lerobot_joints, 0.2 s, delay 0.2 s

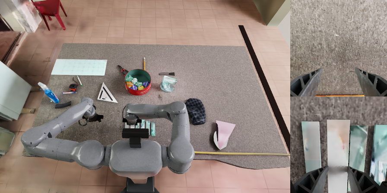R joints -20 -80 -17 -87 158 7 -69, 320 58 46, 0 0 -100, -1 -100 0, 27. L joints 0 -9 23 -114 -143 50 56, 302 321 136, 0 0 -100, 0 -100 0, 50. Camera -151 -35 1303, 50 0 -86, 1 -100 1
{"right_j1.pos": -20.0, "right_j2.pos": -79.5, "right_j3.pos": -16.8, "right_j4.pos": -86.5, "right_j5.pos": 158.1, "right_j6.pos": 6.6, "right_j7.pos": -69.2, "right_grip.pos": 32, "left_j1.pos": 0.2, "left_j2.pos": -8.9, "left_j3.pos": 23.0, "left_j4.pos": -114.2, "left_j5.pos": -142.7, "left_j6.pos": 50.3, "left_j7.pos": 56.0, "left_grip.pos": 61}

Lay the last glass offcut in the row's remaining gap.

{"right_j1.pos": -22.1, "right_j2.pos": -81.8, "right_j3.pos": -18.0, "right_j4.pos": -83.0, "right_j5.pos": 156.6, "right_j6.pos": 6.8, "right_j7.pos": -67.5, "right_grip.pos": 19, "left_j1.pos": 0.2, "left_j2.pos": -8.9, "left_j3.pos": 23.0, "left_j4.pos": -114.2, "left_j5.pos": -142.7, "left_j6.pos": 50.3, "left_j7.pos": 56.0, "left_grip.pos": 61}
